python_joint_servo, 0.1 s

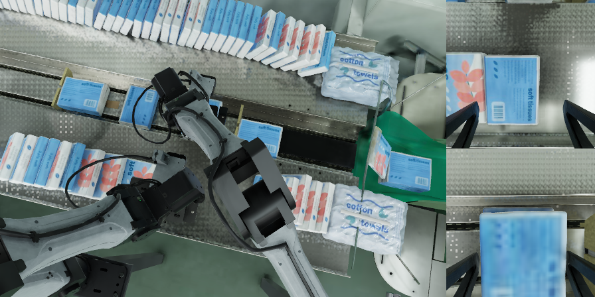R joints 45 157 119 -39 17 42, 422 105 43, 36 -5 -93, 0 -100 5, 97. L joints -43 87 27 -16 -14 -43, 200 117 122, 33 2 -94, 2 -100 -1, 97. Camera 119 -24 901, 26 6 -96, 23 -97 0
right.servo_j([0.782, 2.747, 2.085, -0.677, 0.289, 0.742])
right.gripper.move(0.097)
left.servo_j([-0.759, 1.521, 0.467, -0.277, -0.245, -0.746])
left.gripper.move(0.097)

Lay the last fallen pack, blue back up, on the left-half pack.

right.servo_j([0.786, 2.757, 2.084, -0.655, 0.296, 0.735])
right.gripper.move(0.098)
left.gripper.move(0.098)
